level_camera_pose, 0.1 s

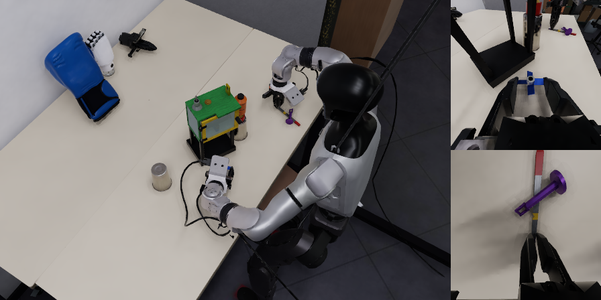R 179 1222 1009, 5 100 -7, -76 -1 -65, 8. L -8 1202 746, 21 42 88, 97 0 -24, 42. Camera 1237, 0 83 56, 100 0 0
R545806502505600493424499435008 L498801436521542588597500476042

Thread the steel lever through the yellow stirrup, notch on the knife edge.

R545806502505600493424499435000 L498799438520540589597500478000
